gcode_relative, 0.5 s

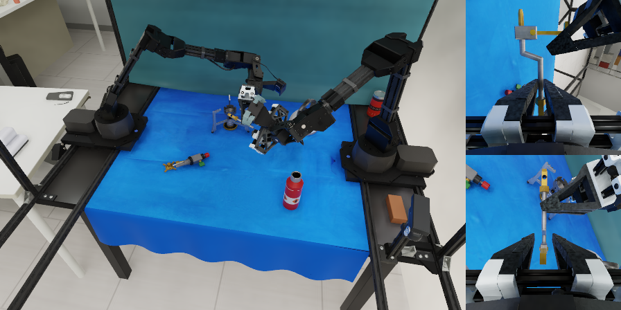R -56 -71 164, 65 54 -54, 76 -38 54, 27. L -20 -27 162, -79 3 -61, -61 -1 79, 7. Camera -819 -128 792, 70 13 -70, 17 -99 -1

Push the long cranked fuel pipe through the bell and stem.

T1 G91 G1 X0.0 Y0.1 Z-0.5 A-0.3 B0.3 C0.3 S25.6
T2 G91 G1 X0.0 Y0.0 Z0.0 A0.0 B0.0 C0.0 S0.0
